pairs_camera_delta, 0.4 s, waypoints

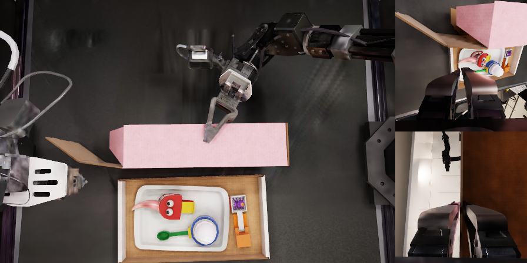R 18 9 556, -54 83 -11, -1 12 99, 3. L -201 84 511, 35 14 93, 94 -6 -34, 0. Camera 717, 0 -12 -99

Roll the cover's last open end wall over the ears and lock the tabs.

R: position x=+0 y=+1 z=+11 rotation rx=+0.8 ry=+0.2 rz=-0.2 grip=-3 | L: position x=-1 y=+6 z=+52 rotation rx=+0.2 ry=-0.5 rz=+0.2
